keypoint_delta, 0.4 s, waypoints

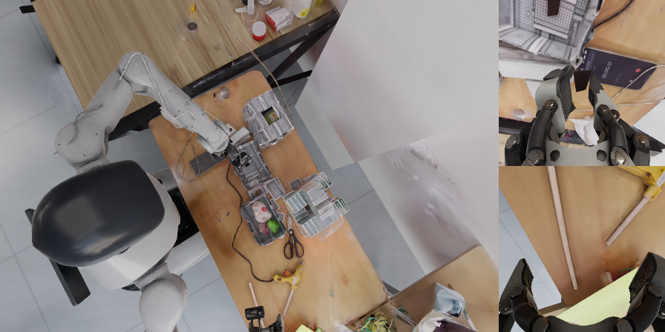R 71 1224 -473, 9 96 26, 96 -15 22, 121. L -99 1233 198, 8 99 -6, -69 1 -73, 15. Camera 1347, 0 99 11, 100 0 0

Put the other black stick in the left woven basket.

R500500500500500500500500500 L613533447504500510490500478
